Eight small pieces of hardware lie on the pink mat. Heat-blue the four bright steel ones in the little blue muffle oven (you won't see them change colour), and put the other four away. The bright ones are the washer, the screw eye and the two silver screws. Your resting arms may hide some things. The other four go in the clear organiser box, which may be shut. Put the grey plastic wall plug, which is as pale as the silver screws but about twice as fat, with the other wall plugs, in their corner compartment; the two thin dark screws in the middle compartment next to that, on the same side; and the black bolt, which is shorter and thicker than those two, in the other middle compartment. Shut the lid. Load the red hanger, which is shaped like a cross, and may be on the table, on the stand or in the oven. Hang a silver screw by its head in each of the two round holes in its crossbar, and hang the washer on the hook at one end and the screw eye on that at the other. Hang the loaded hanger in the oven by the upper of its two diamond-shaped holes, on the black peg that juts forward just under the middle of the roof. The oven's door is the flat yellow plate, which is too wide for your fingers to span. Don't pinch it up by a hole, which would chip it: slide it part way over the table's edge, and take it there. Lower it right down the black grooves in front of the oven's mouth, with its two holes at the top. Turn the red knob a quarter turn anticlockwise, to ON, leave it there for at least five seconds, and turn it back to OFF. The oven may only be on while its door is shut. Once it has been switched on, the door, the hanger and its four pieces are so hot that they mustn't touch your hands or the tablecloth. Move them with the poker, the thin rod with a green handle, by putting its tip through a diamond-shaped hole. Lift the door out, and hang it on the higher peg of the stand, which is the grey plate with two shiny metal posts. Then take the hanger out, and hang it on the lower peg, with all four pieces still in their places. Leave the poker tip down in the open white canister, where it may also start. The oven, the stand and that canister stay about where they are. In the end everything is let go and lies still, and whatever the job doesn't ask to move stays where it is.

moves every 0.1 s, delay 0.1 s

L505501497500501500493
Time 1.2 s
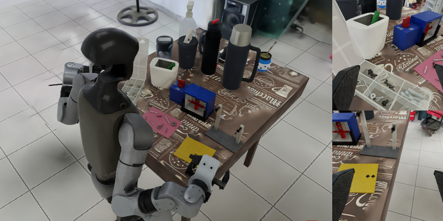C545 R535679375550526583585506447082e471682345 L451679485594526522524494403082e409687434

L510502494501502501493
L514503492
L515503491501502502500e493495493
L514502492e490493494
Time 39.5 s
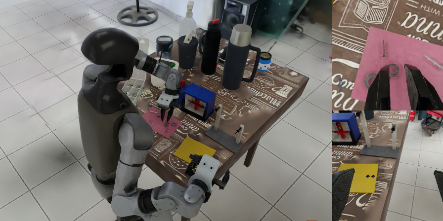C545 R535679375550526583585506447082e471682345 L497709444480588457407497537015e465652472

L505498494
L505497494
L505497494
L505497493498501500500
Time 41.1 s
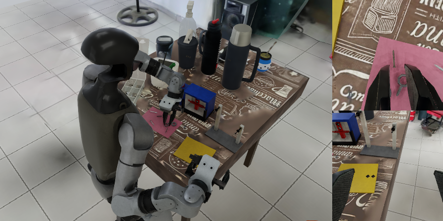C545 R535679375550526583585506447082e471682345 L499710440479587455408498539015e468652470

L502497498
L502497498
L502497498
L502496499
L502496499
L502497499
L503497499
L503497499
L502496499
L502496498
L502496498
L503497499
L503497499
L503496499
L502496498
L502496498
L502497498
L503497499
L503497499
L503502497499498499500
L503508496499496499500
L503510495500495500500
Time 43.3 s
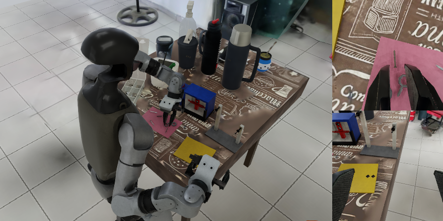C545 R535679375550526583585506447082e471682345 L499711439480586454407498538015e468652470

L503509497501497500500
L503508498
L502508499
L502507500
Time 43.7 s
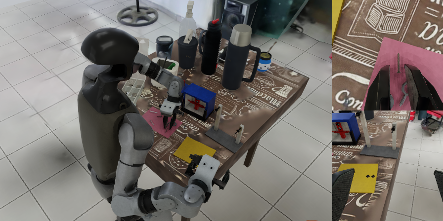C545 R535679375550526583585506447082e471682345 L499714438481586453406497534015e468654469

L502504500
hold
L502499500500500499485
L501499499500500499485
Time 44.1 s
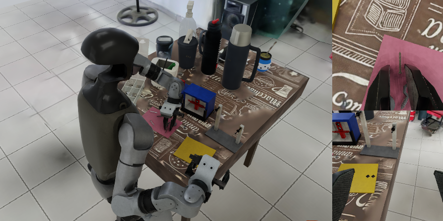C545 R535679375550526583585506447082e471682345 L500716438481586453406498534010e469656469

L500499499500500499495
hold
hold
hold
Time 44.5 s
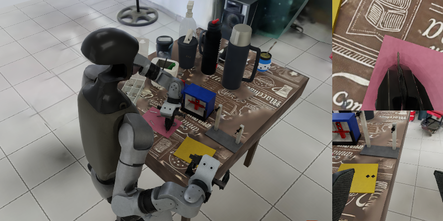C545 R535679375550526583585506447082e471682345 L499716438482586453406499533001e468655469

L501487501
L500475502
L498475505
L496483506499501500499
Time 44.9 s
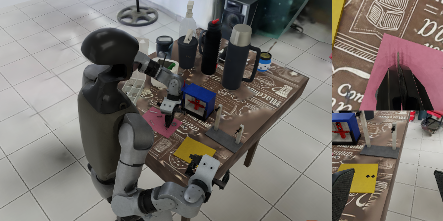C545 R535679375550526583585506447082e471682345 L499712440483587454406499533001e467652470

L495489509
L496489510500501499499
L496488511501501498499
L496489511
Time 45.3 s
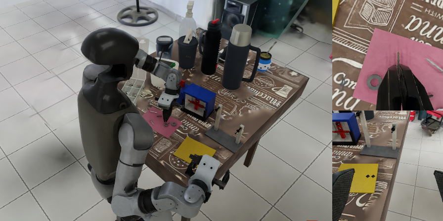C545 R535679375550526583585506447082e471682345 L497708444482587455406498533001e465650473

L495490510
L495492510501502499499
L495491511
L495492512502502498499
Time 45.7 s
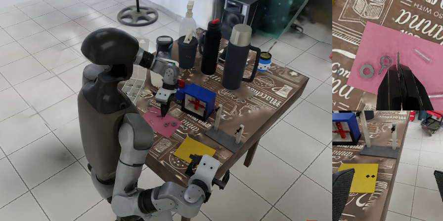C545 R535679375550526583585506447082e471682345 L495706448483588456406498533001e462648474

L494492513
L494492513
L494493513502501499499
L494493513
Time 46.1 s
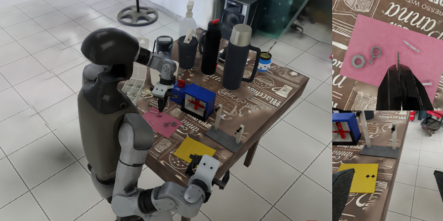C545 R535679375550526583585506447082e471682345 L492704453483589457406498534001e459646476

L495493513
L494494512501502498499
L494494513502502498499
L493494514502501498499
